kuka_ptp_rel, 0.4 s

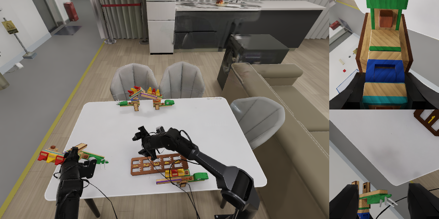R joints 51 104 -105 13 51 100, 293 127 293, 30 65 -70, -69 -36 -63, 51. L joints 14 47 -44 33 37 91, 242 419 297, 72 51 -48, -67 32 -67, 31. Camera -68 23 907, 69 -3 -72, -5 -100 0

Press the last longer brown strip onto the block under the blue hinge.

R: GRIP(51.7)
L: PTP_REL {A1 3.56, A2 2.24, A3 -3.65, A4 -8.58, A5 6.28, A6 -5.23}
L: GRIP(0.0)
